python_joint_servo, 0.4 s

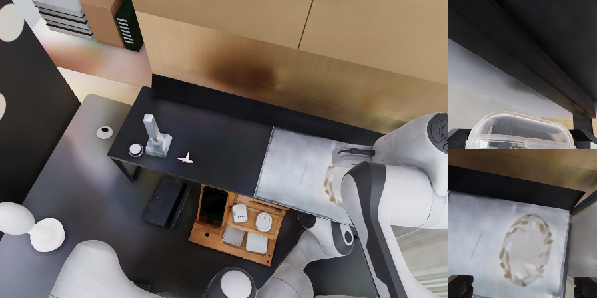R joints -1 -52 1 -152 0 114 45, 330 -313 433, 23 -1 -97, -2 -100 0, 78. L joints -100 96 65 -57 -151 162 -68, 381 -445 48, 40 -78 -49, 83 53 -18, 70. Camera 8 6 1133, 43 2 -90, 8 -100 1
right.servo_j([-0.020, -0.907, 0.011, -2.661, 0.003, 1.992, 0.791])
right.gripper.move(0.078)
left.servo_j([-1.753, 1.669, 1.135, -1.001, -2.630, 2.833, -1.195])
left.gripper.move(0.070)

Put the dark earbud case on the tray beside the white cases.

left.servo_j([-1.775, 1.658, 1.131, -1.043, -2.635, 2.849, -1.199])
left.gripper.move(0.065)
